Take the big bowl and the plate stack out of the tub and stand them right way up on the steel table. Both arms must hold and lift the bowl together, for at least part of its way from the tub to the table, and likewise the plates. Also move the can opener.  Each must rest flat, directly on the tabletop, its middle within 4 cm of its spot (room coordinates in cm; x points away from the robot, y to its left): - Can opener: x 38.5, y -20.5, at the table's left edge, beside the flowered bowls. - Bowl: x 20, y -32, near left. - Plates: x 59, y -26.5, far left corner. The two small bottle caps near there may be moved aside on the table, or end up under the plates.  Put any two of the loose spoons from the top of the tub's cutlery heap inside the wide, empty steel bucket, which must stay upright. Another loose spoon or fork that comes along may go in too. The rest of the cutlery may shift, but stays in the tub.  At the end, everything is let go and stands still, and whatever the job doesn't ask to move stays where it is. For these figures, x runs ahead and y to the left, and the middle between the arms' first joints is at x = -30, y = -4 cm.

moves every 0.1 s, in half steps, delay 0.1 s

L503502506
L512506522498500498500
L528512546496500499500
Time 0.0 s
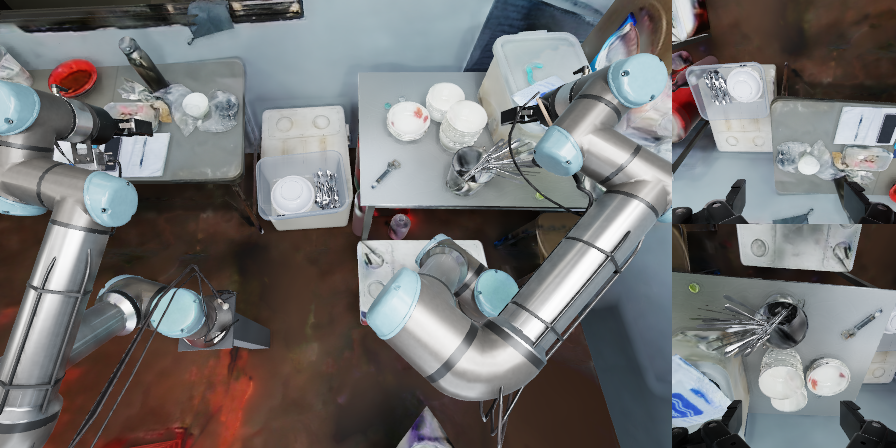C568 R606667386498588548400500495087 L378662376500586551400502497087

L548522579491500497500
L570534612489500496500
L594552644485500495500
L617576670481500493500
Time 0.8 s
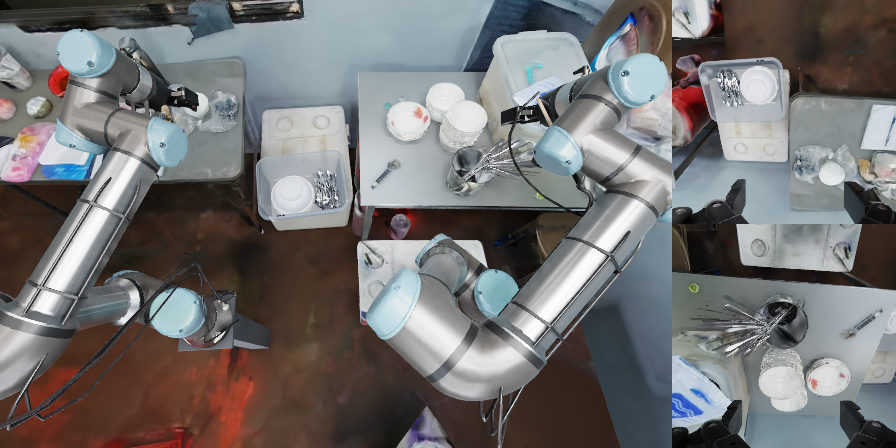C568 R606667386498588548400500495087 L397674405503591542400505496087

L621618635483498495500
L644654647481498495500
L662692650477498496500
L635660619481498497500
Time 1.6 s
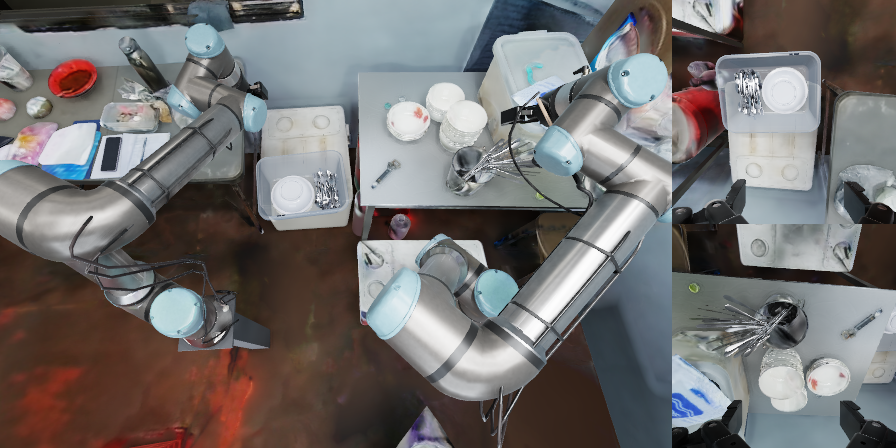C568 R606667386498588548400500495087 L432714438506597526401508493087

L628704569482498501500
L641746563480496501500
L603686541486498500500
L616726535482496501500
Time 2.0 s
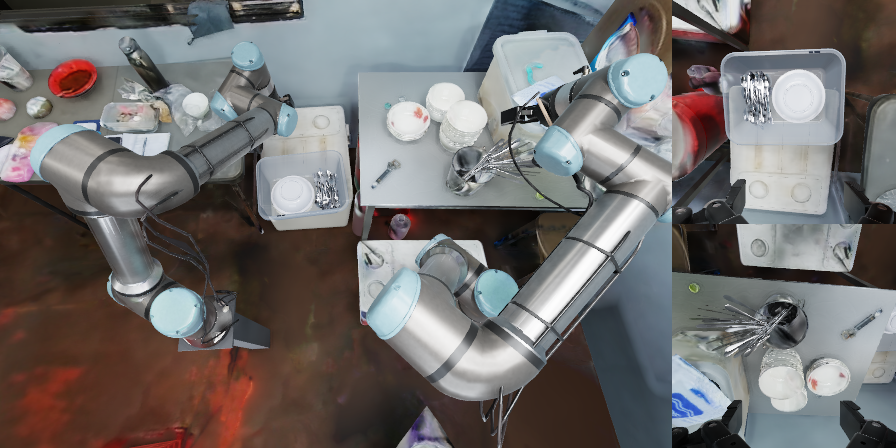C568 R606667386498588548400500495087 L448741447505598518401506491087

L622760523480496503500
L600716515484498503500
L602744502482496503500
L598754489483496505500
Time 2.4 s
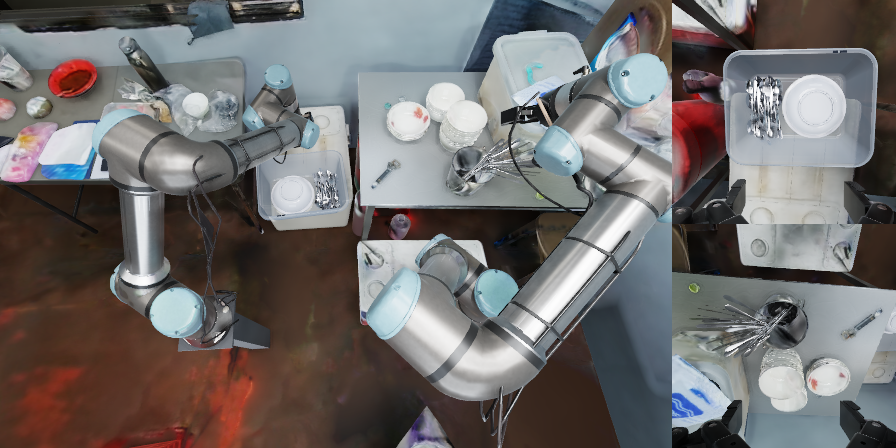C568 R606667386498588548400500495087 L461768450503599511401505489087

L575702487487498504500
L571712477487498504500
L564706471489498504500
L557702466489496504500
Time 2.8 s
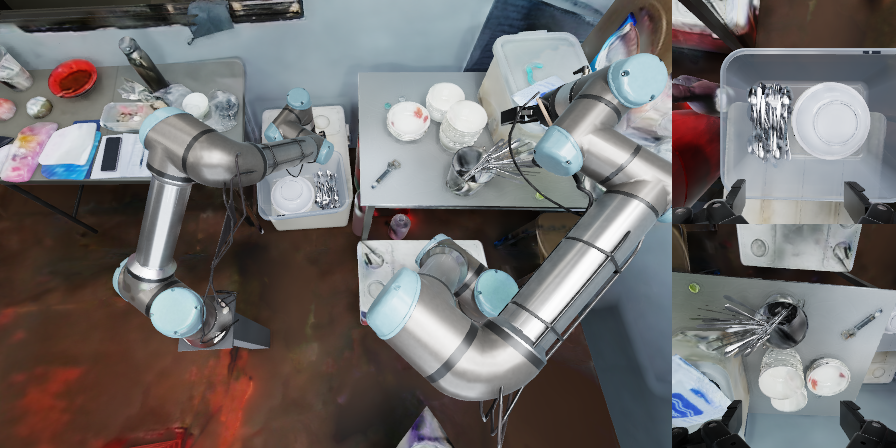C568 R606667386498588548400500495087 L470794448502600505401502488087

L546680463490496504500
L535640469492498503500
L522592478494498501500
L514554487
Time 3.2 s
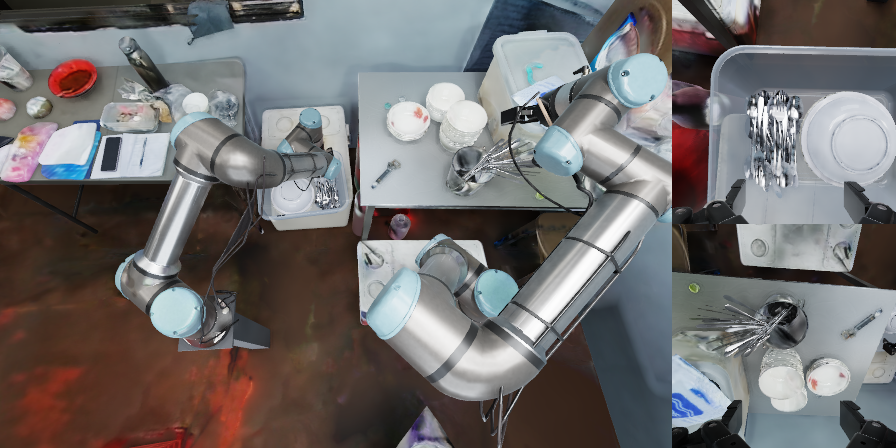C568 R606667386498588548400500495087 L475814444500600501401500487087

L507528493
L504514497
L504508499
L502504500
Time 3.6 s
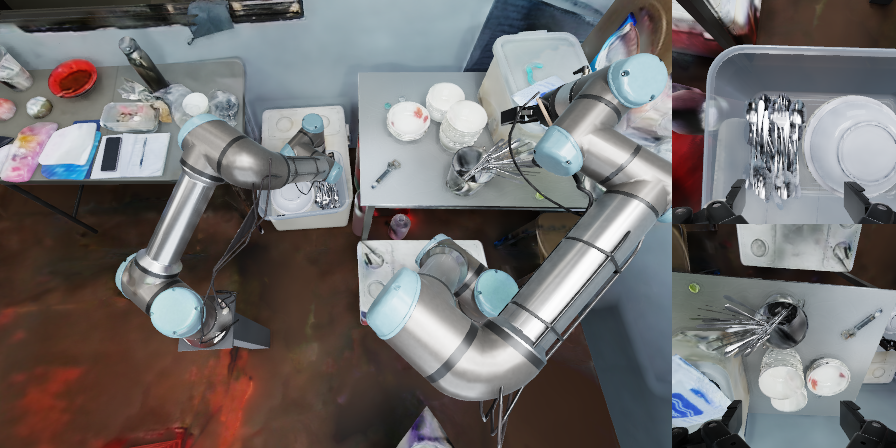C568 R606667386498588548400500495087 L476817444500600500401500486087

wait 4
R500502502
R497508509498502502500
R495520519495506507500
R491534532492510512500
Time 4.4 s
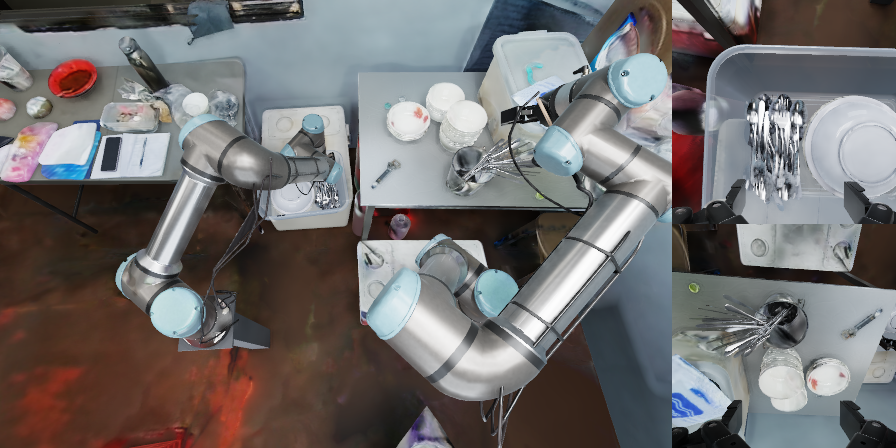C568 R606667387497588548400500496087 L476818444500600500401500486087

R488550545487514517500
R479566556483518521500
R469584568479524522500
R457600579476528525500
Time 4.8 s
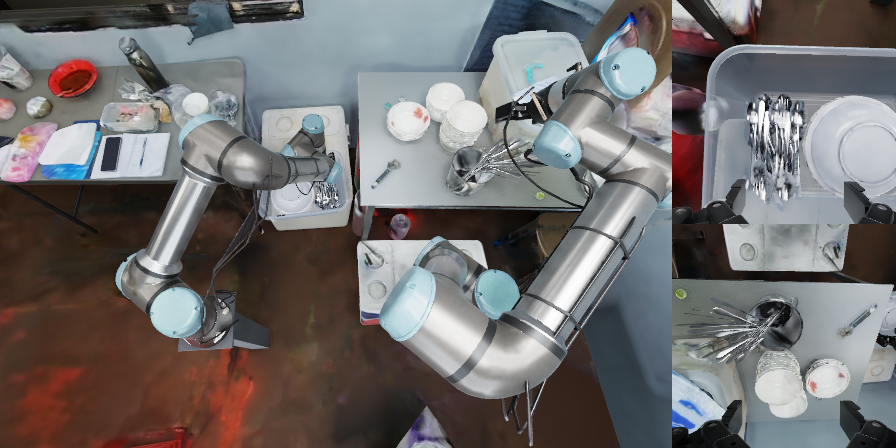C568 R604673392494590543400492502087 L476818444500600500401500486087

R442616585472530523500
R426632590470534524500
R410648589467536520500
R393662586465538518500
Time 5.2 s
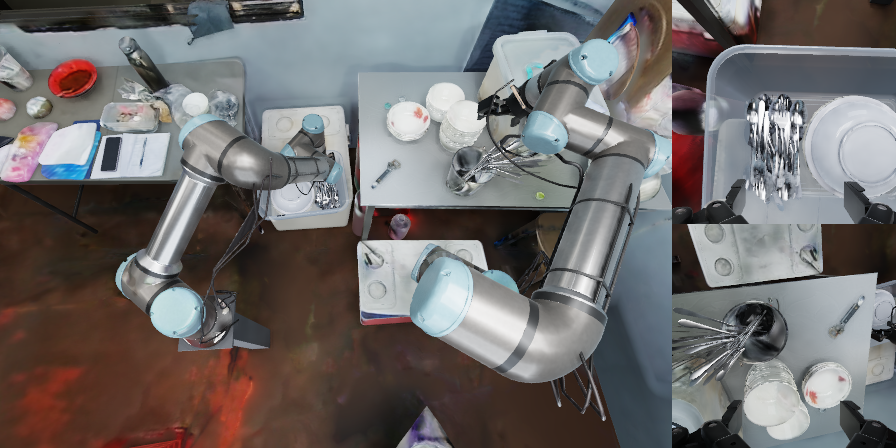C568 R597687403490594534403483516087 L476818444500600500401500486087

R378672578464540514500
R364682569463540511500
R354688556465542506500
R345692541466542502500
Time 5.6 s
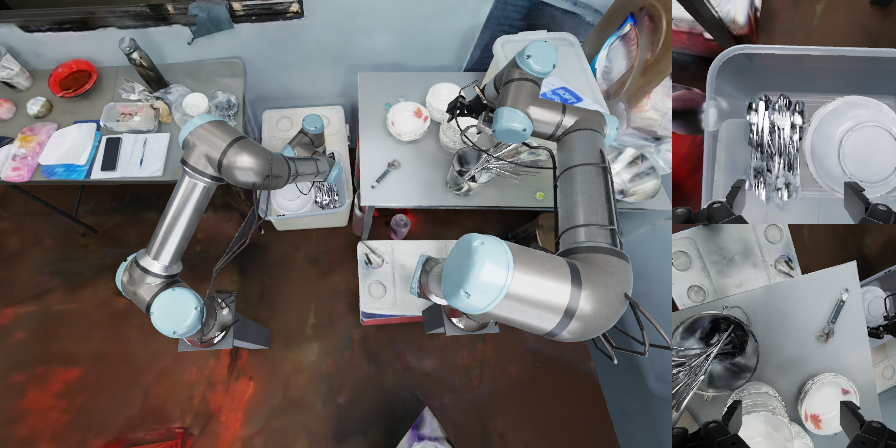C568 R582707412488597521408481535087 L476818443500600500401500486087

R342692526467540498500
R342688512471538495500
R347680496474536492500
R355670485478534490500
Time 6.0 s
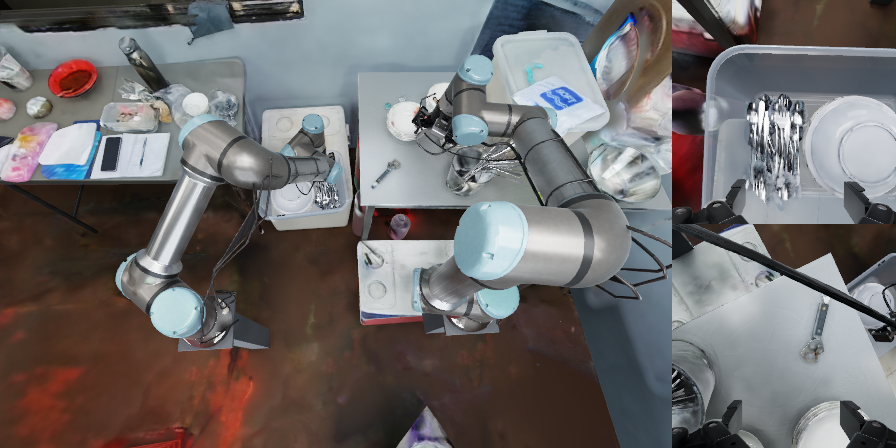C568 R564730416491599510415488552087 L476817444500600500401500486087

R368658476482532489500
R383640470484528489500
R401620469488524488500
R422598471490518490500
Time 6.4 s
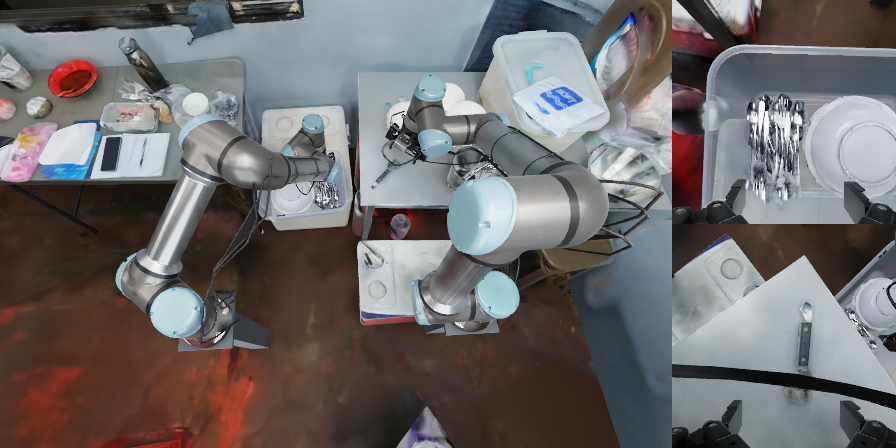C568 R550746413496600504421495562087 L476817444500600500401500486087

R443570477493512493500
R465546484495508495500
R480528489
R489514494
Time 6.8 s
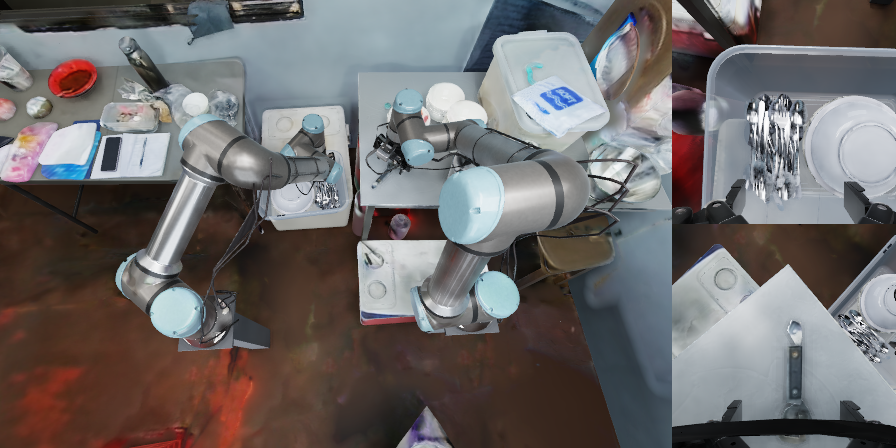C568 R542756410500600500425500567087 L476817444500600500401500486087

R495508497
R498504498
hold
hold
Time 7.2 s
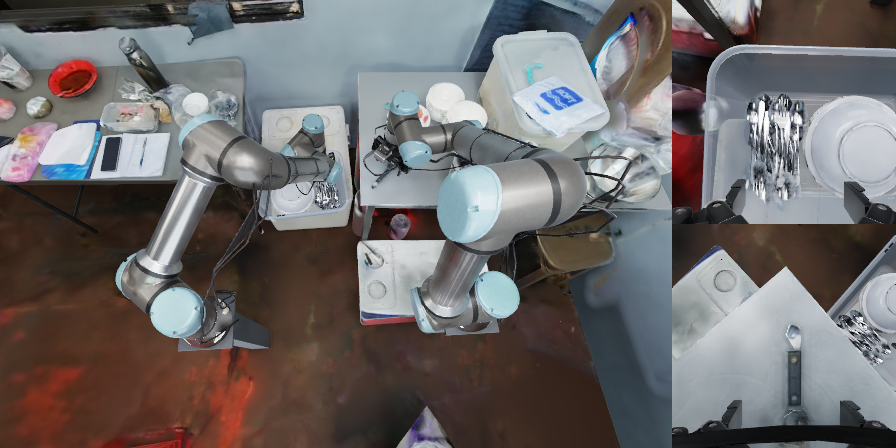C568 R541757410500600500426500567087 L476817444500600500401500486087

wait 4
R496508501500500500480 L500502500500500500460
R492516499500500500480 L500502500500500500460
R487524498500500500462 L500502500500500500460
R485530497500500500462
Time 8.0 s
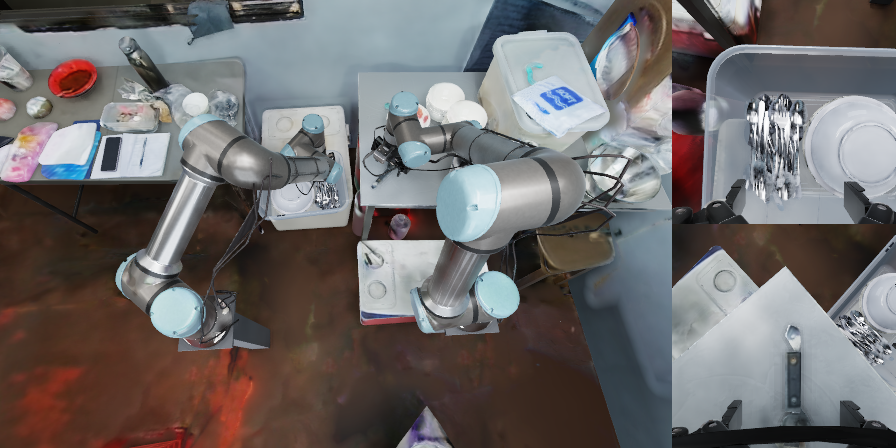C568 R541758410500600500426500567073 L476817444500600500401500486073

R487534496500500500469 L500500500500500500460
R487536496500500500475 L500502500500500500460
R491536497500500500488 L500502500500500500465
R493536497500500500493 L500500500500500500465
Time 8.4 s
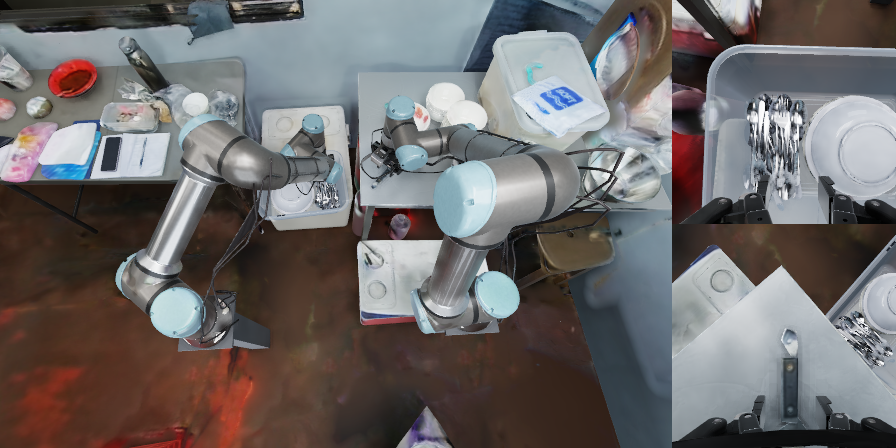C568 R539762410500600500426500567043 L476817444500600500401500486035

R498532498 L500502500500500500476
R500528498 L500502500500500500491
R500524498
R500520498
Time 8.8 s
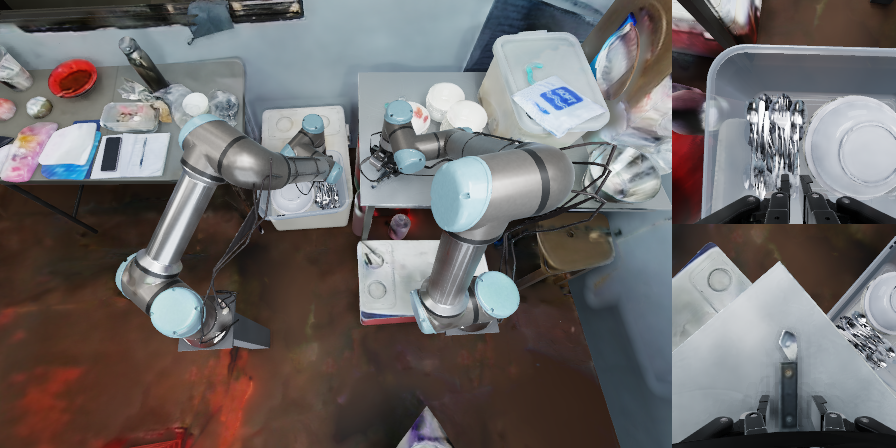C568 R539766410500600500426500567042 L476818444500600500401500486011

R500514498500500500460
R500510498500500500460
R500506498500500500460
hold
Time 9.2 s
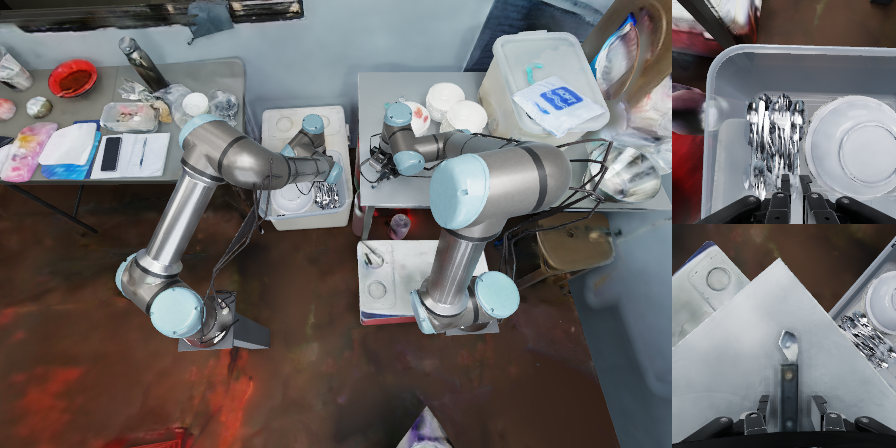C568 R539767410500600500426500567034 L476818444500600500401500486011

R500502498500500500473
R501496496498500500482
R501498496498500500482
R501498496498500500482
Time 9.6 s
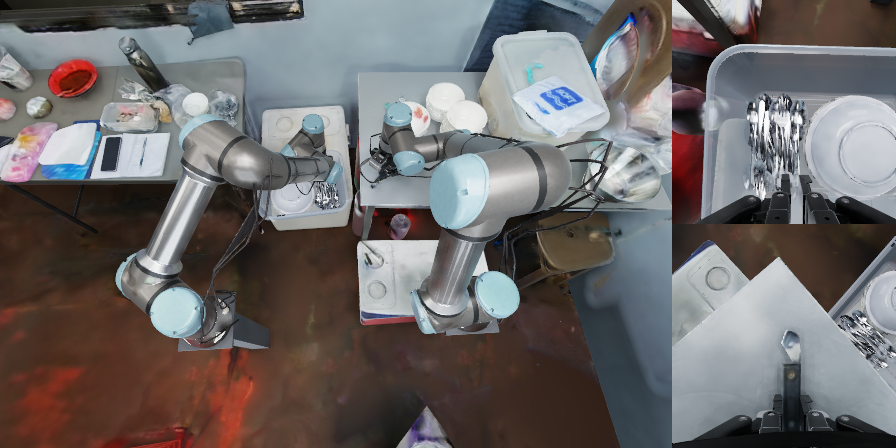C568 R539767410500600500426500567018 L476818444500600500401500486011

R501498496
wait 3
R502486500
R502474500
R500464500
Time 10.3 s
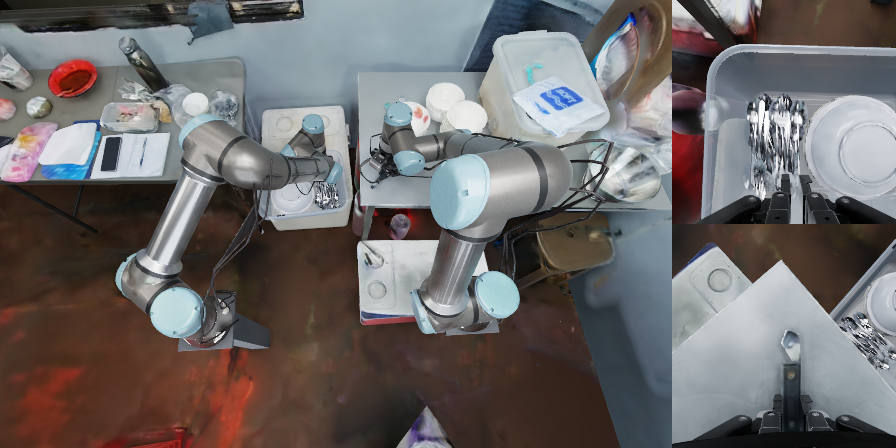C568 R539766409500600499426501567018 L476818444500600500401500486011

R496456503502494500490
R493452505502486500490
R491452508502480500490
R491460506500480500490
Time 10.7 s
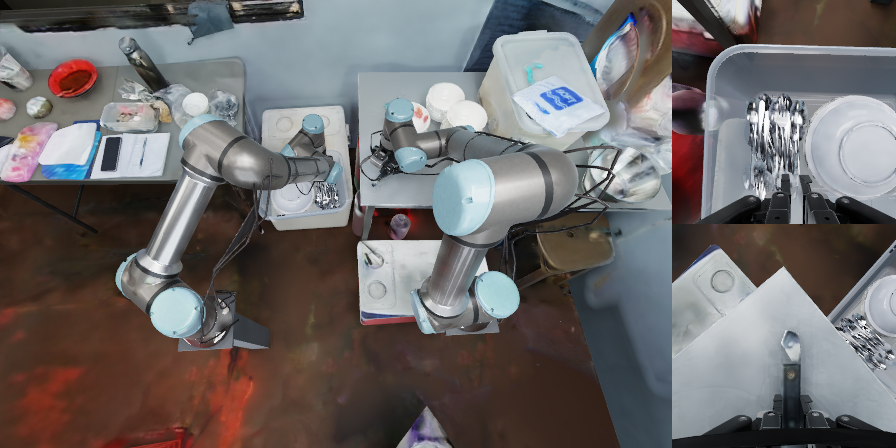C568 R539762409500600499424500566018 L476818444500600500401500486011

R485464509500470500490
R481466509500464500490
R481472509500464500490
R480474512500460500490
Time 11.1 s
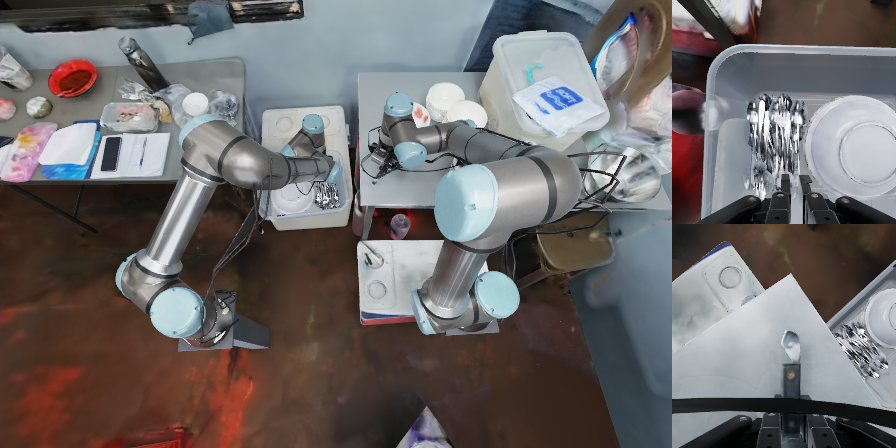C568 R537757410500600499416500555018 L476818444500600500401500486011

R482476511502460500490
R482476511502460500490
R483480509502468500490
R485482509500470500490
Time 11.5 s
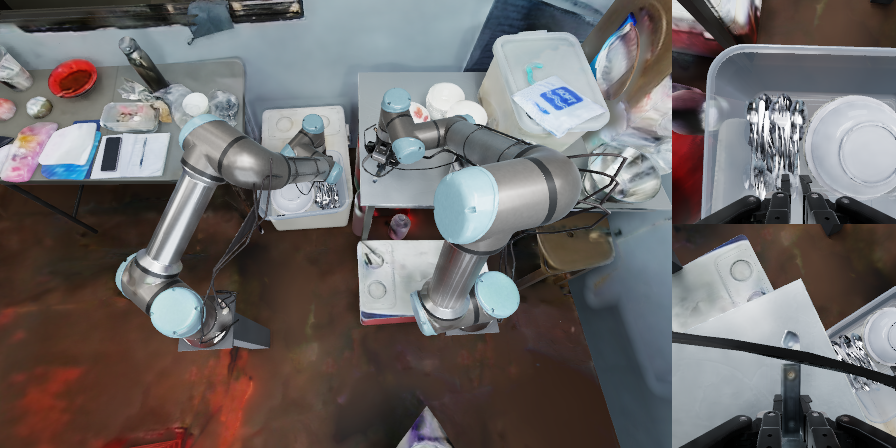C568 R535755411500600500409500542018 L476818444500600500401500486011

R485482509500472500490
R485482509500472500490
R487484506500472500490
R487486506500474500490
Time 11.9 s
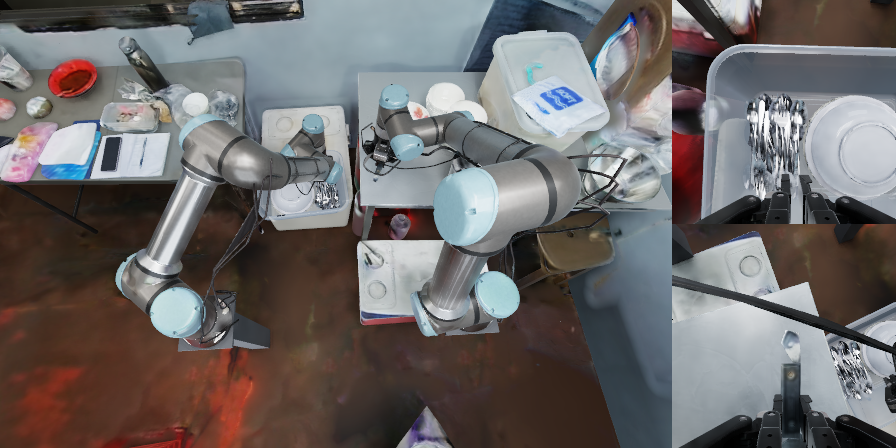C568 R533752412500600500405500530018 L476818444500600500401500486011

R489490504500480500490
R491490506500482500490
R491490506500484500490
R491490506500484500490
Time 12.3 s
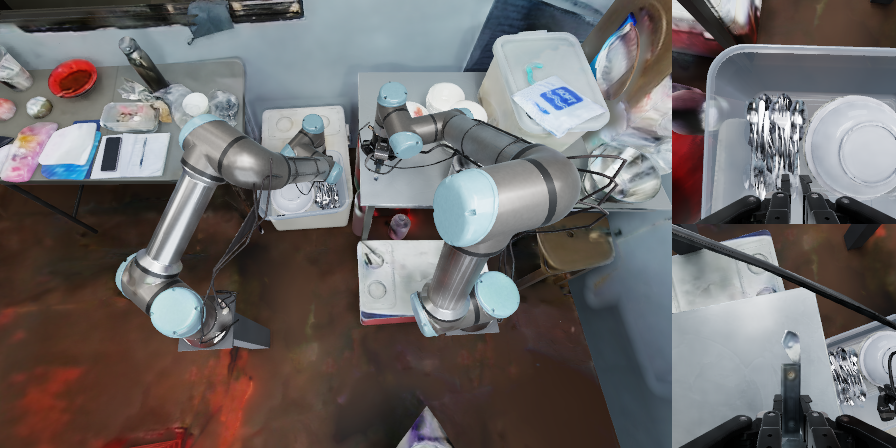C568 R532751413500600499402500522018 L476818444500600500401500486011

R490492504500484500490
R490492504500486500490
R490494504500486500490
R492494503500488500490
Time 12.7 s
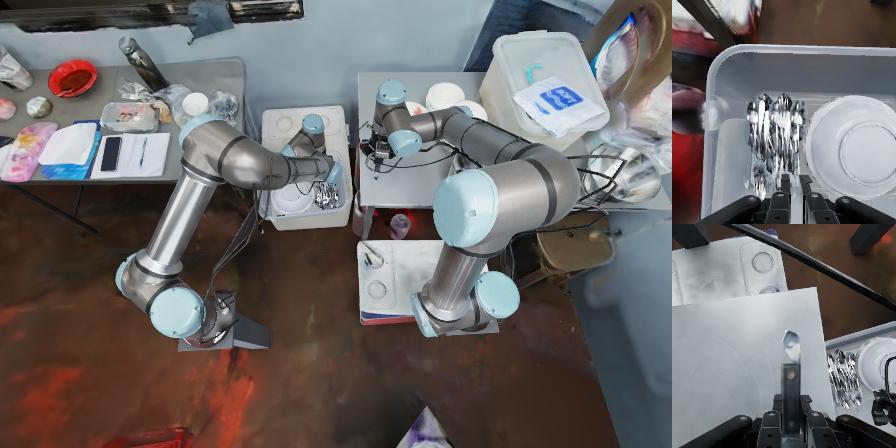C568 R532750413500600499401500515018 L476818444500600500401500486011

R492494503502488500490
R492494503500488500490
R494496503500490500490
R494496503500490500490
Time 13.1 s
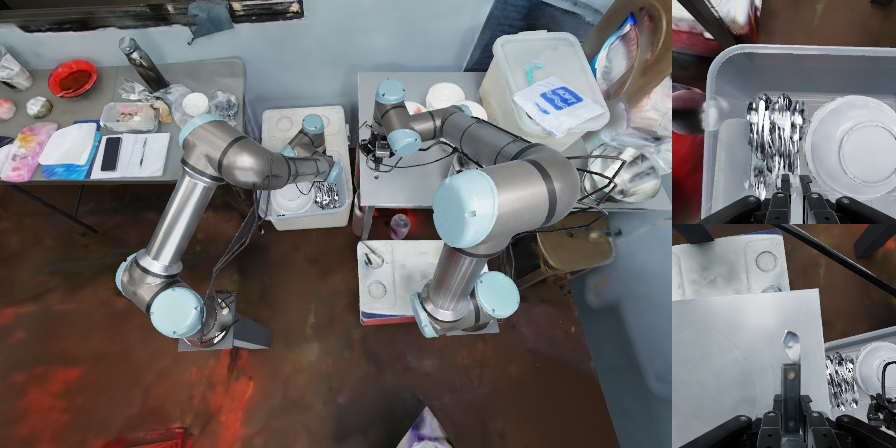C568 R531749413500600499401500511018 L476818444500600500401500486011

R494496503500490500490
R492496503500490500490
R492494503500490500490
R492494503500490500490
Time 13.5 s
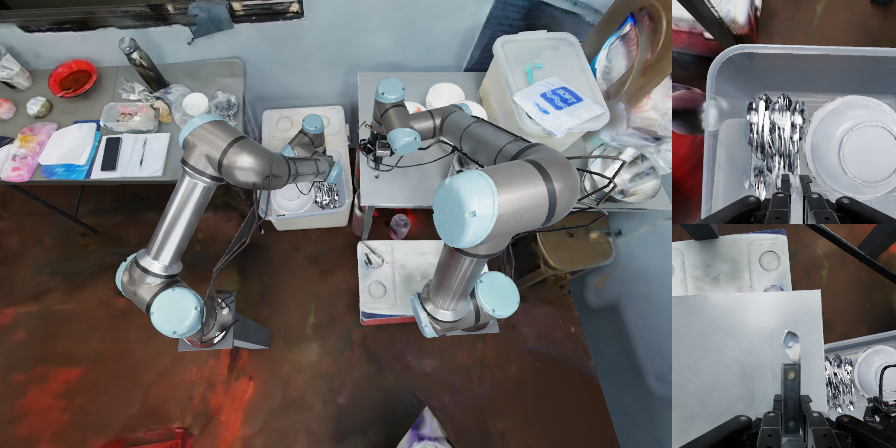C568 R530749413500600499400500507018 L476818444500600500401500486011

R492494503500490500490
R494496503500492500490
R494498503500494500490
R496500503
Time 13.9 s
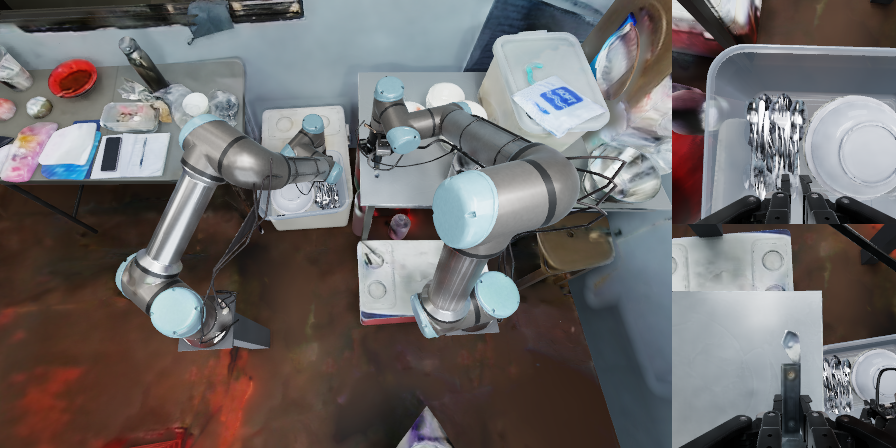C568 R530748414500600499400500503018 L476818444500600500401500486011

hold
hold
hold
R497502515
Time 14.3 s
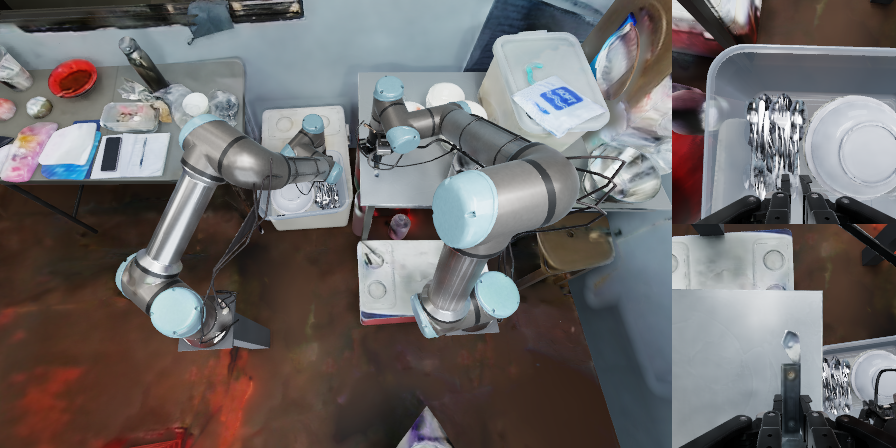C568 R530748414500600499400500502018 L476818444500600500401500486011

R493506550
R489512599
R486522653
R486536695
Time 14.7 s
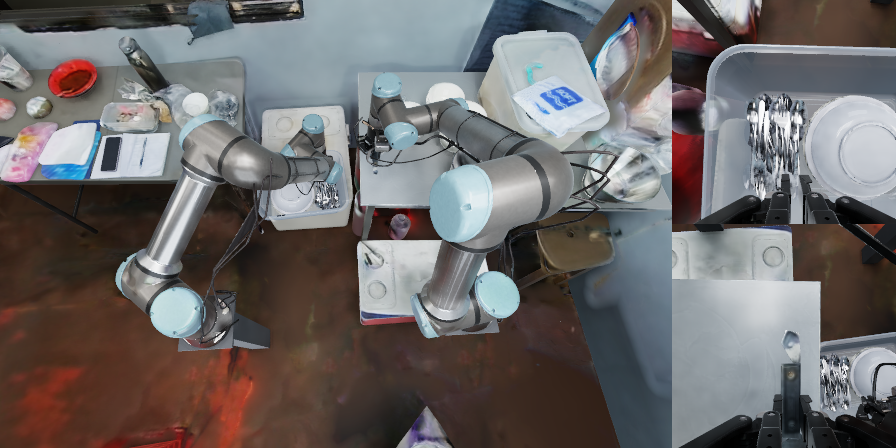C568 R528749421500600499400500502018 L476818444500600500401500486011

R488550719
R492562721
R496566698
R501556654
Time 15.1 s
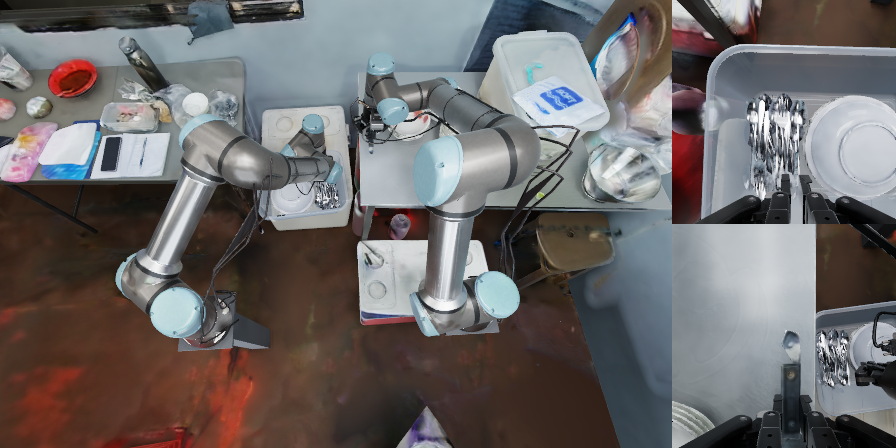C568 R526755447500600499400500502018 L476818444500600500401500486011

R502540601
R502526560
R504514532
R503506516
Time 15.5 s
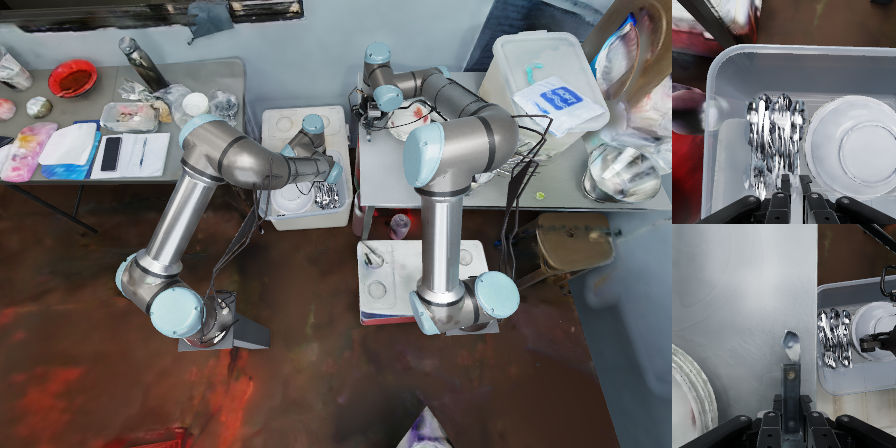C568 R526759459500600499400500502018 L476818444500600500401500486011

R503502508
R505500503
R504500501
hold
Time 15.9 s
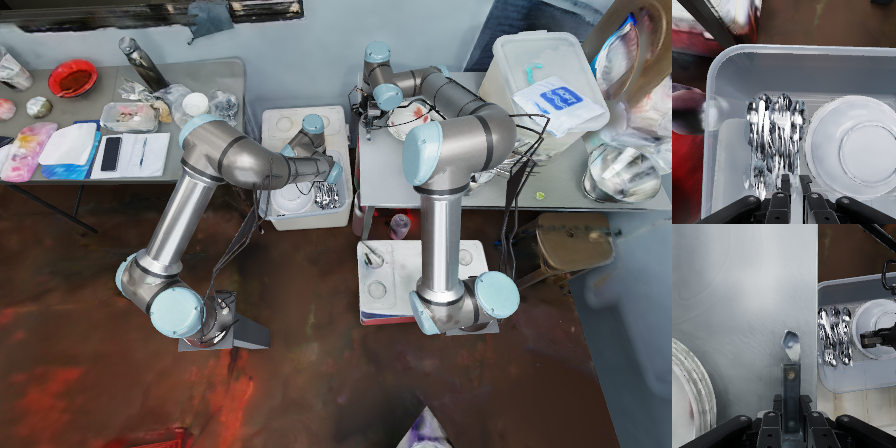C568 R526760460500600499400500502018 L476818444500600500401500486011

hold
hold
R502510498
R504520499
R506530499
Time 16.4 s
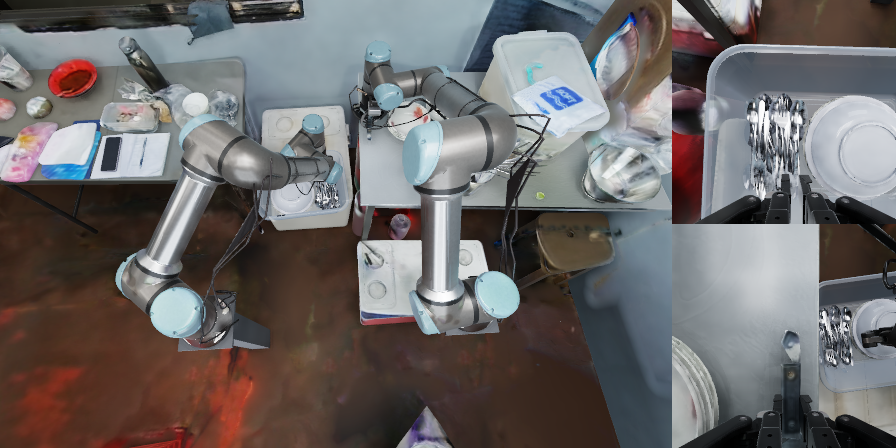C568 R527760460500600499400500502018 L476818444500600500401500486011

R508536499
R506536499
R506534499
R504530499
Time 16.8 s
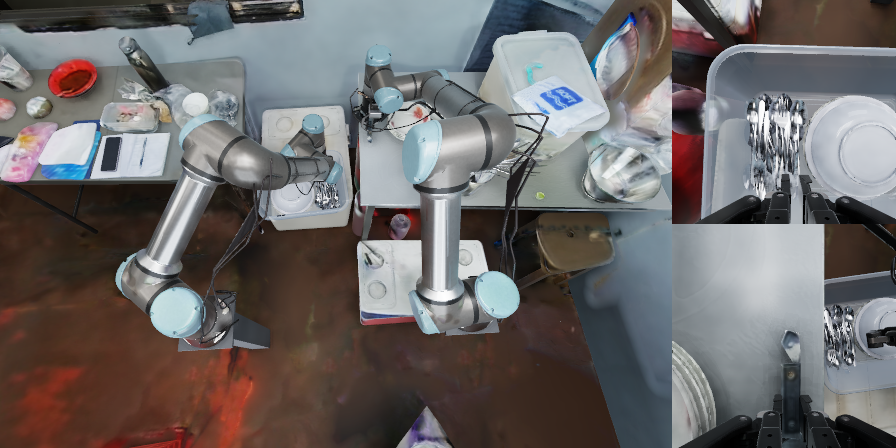C568 R528764460500600499400500502018 L476818444500600500401500486011

R502526500
R500518500500500500514
R500512500500500500512
R500508500500500500512
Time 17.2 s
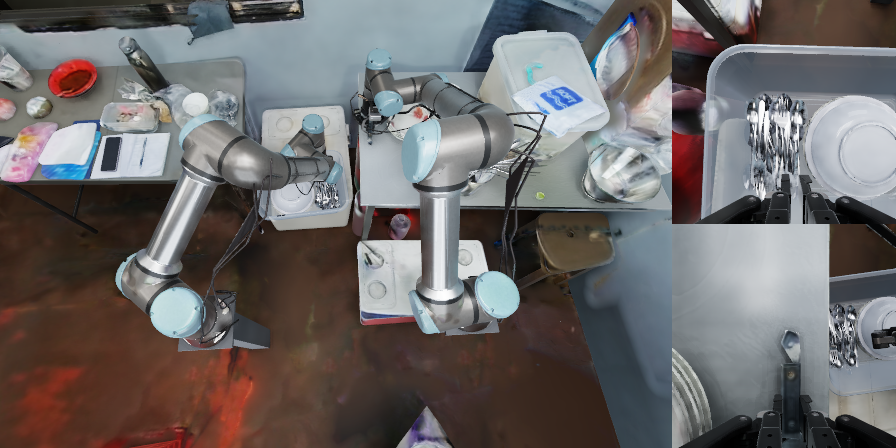C568 R528767460500600499400500502018 L476818444500600500401500486011

R500506498500500500512
R500504498500500500506
hold
hold
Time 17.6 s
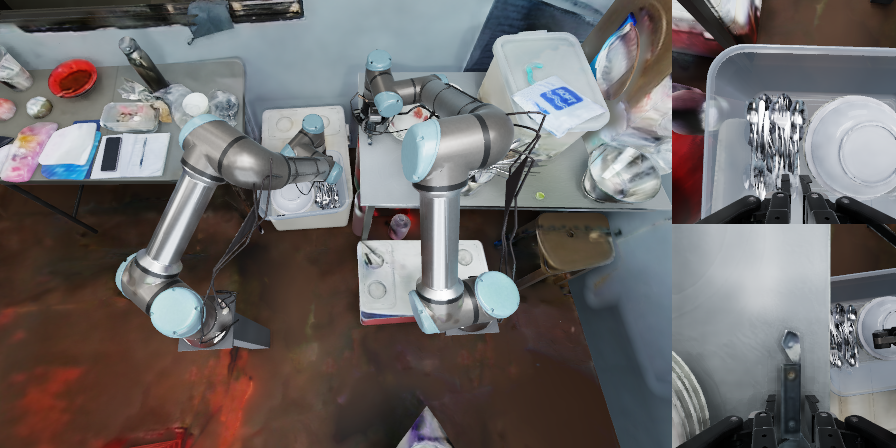C568 R528767460500600500400500502029 L476818444500600500401500486011

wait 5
R500482500
R500462500
R500424498
R498384500
R501350496502488500500
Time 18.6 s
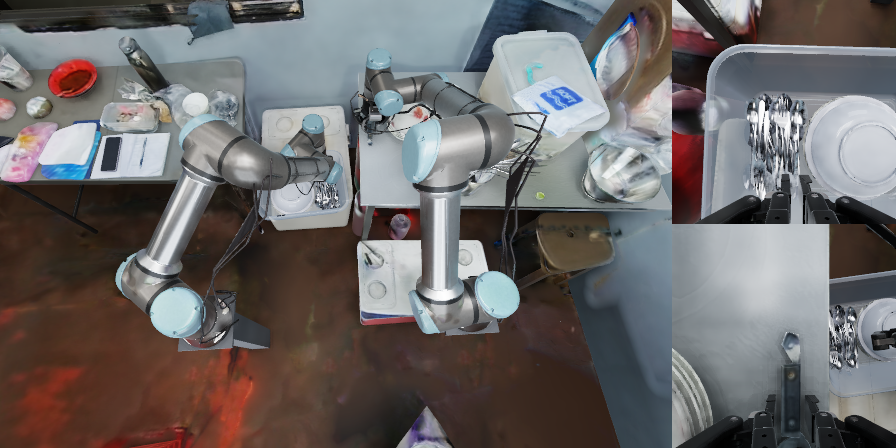C568 R528764459500600499400500502029 L476818444500600500401500486011

R506328487502478500500
R506360489502478500500
R510366478502466500500
R513372471502458502500
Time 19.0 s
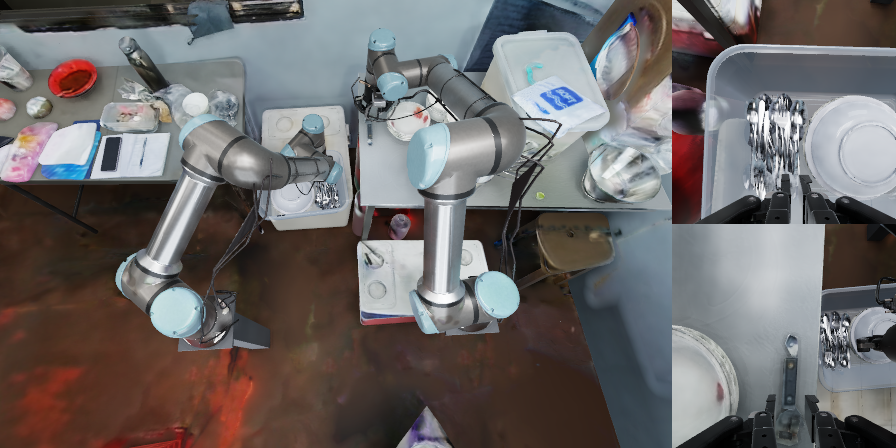C568 R529745458500600499400500495029 L476818444500600500401500486011

R518370464500448502510
R521364460500440502510
R523362455500436500510
R523360455502434500510
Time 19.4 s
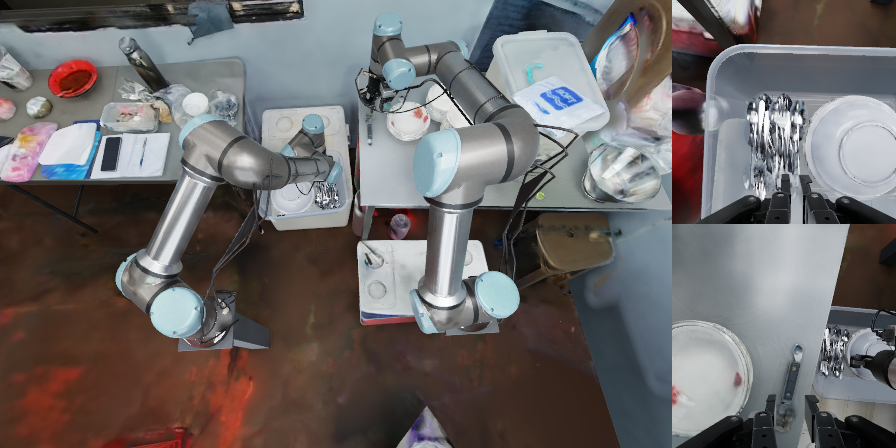C568 R530733454500600499403500476034 L476818444500600500401500486011

R522360453502434500500
R524360453502432500500
R524362453502432500500
R524362453500432500500
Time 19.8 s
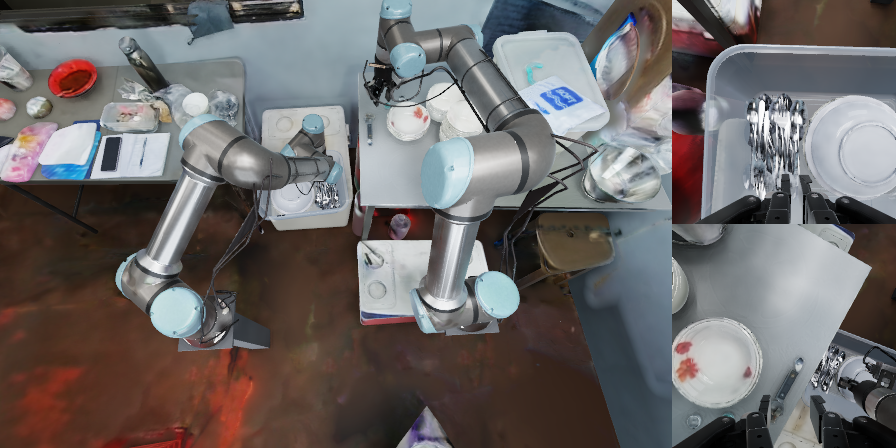C568 R533715448500600499415500448039 L476818444500600500401500486011

R524362453500432500500
R524360451500432500500
R524360451500432502500
R524360451502432502500
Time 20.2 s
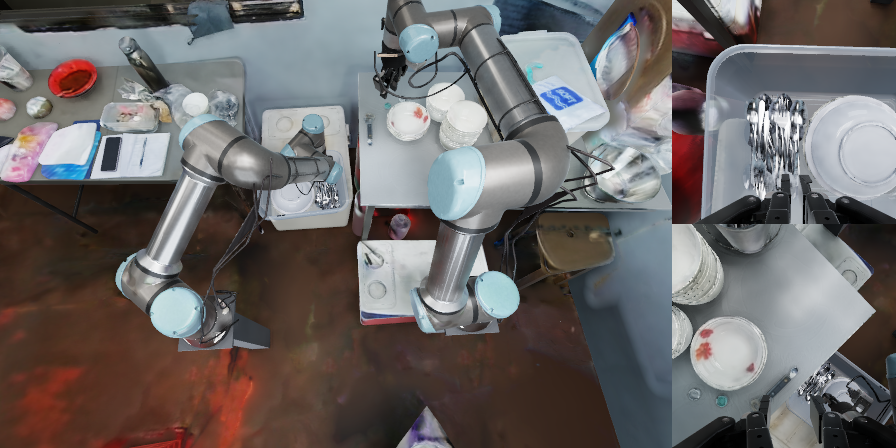C568 R536701444500600499430500428039 L476818444500600500401500486011

R524360451502434502500
R522362451502434502500
R522362451500434500500
R522362451500432500500
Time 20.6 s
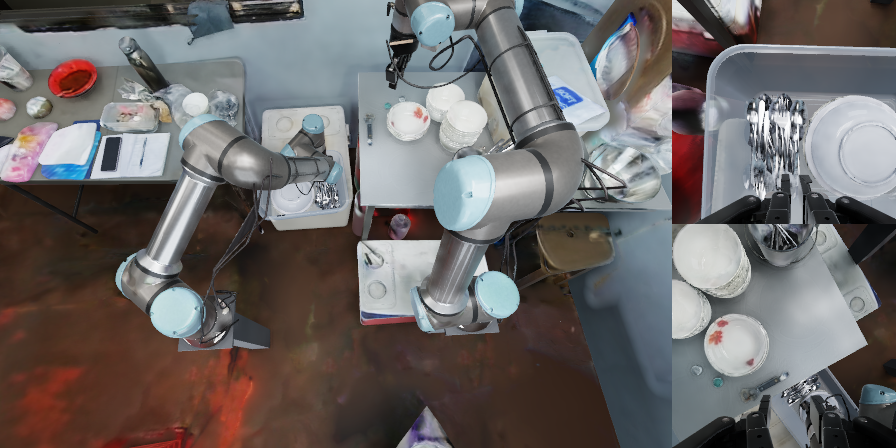C568 R539684437500600499456500410039 L476818444500600500401500486011

R524362451500432500500
R524362451502432500500
R522370453502436500500
R521380456502442500500
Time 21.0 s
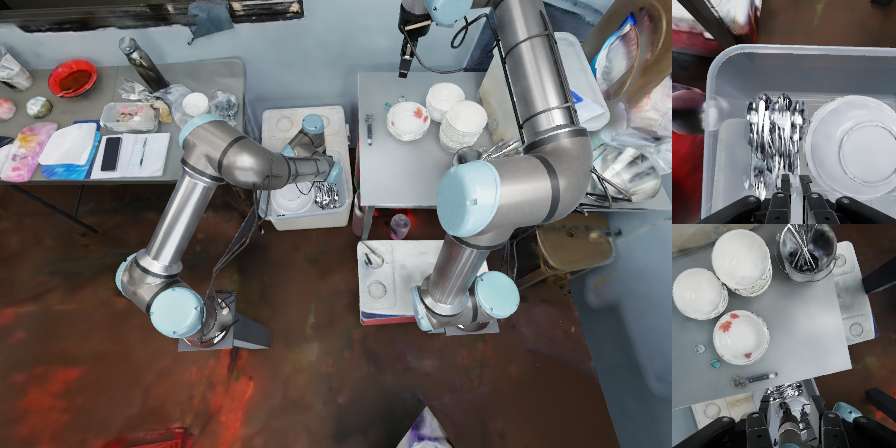C568 R542668432500600499483499402039 L476818444500600500401500486011

R518402462502454500500
R513422471500464500500
R511446480500476500500
R506464487500486500500
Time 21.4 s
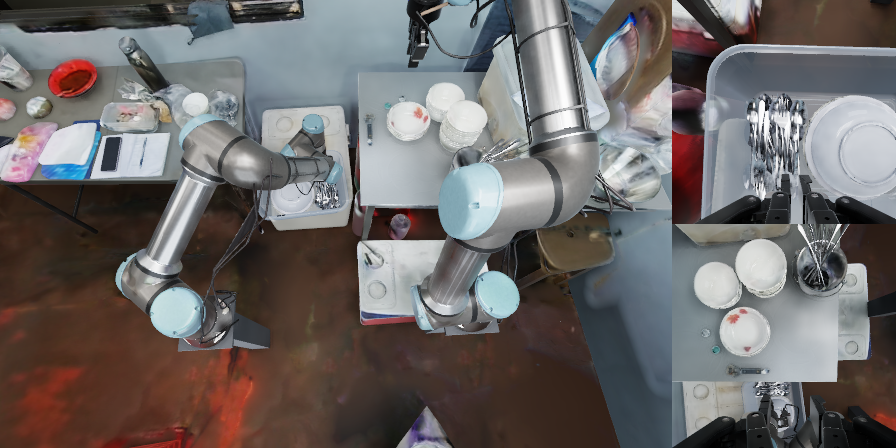C568 R543658428500600499500499400039 L476818444500600500401500486011

R503478491500492500500
R501488496
R502492498
R502496498
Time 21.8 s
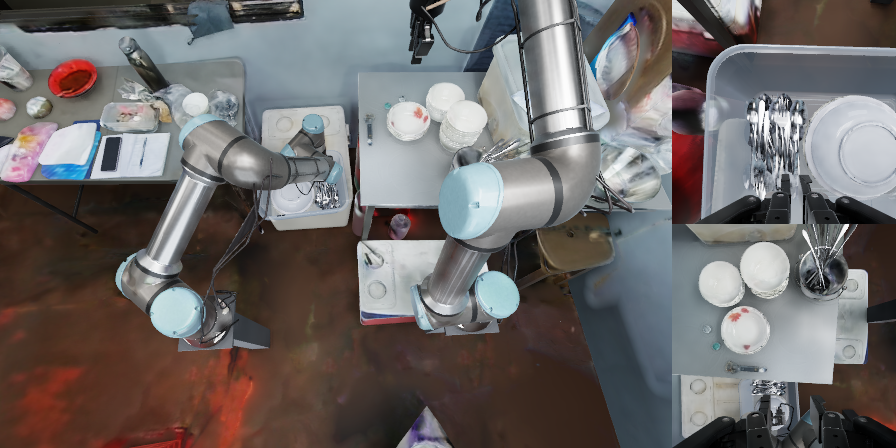C568 R544655427500600499504499400039 L476818444500600500401500486011

hold
hold
L497540505
L488634514
L474728517500496500500
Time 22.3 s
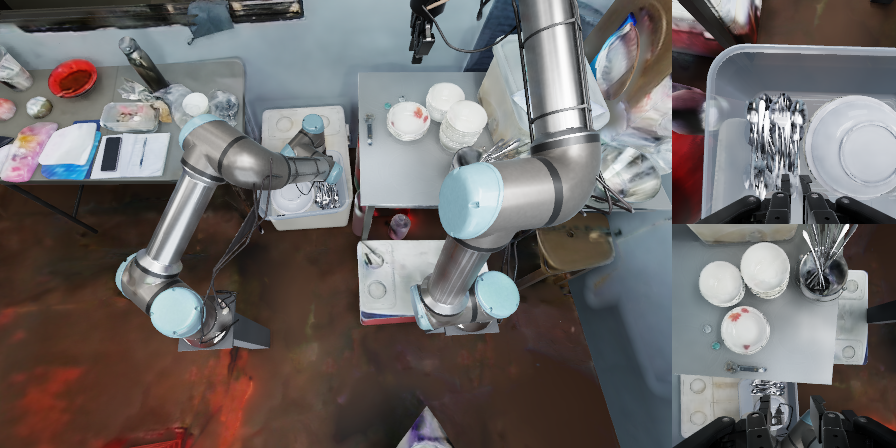C568 R544655427500600499505499400039 L476820444500600500401500486011

L474712515
L469708508
L476644502
L482596499
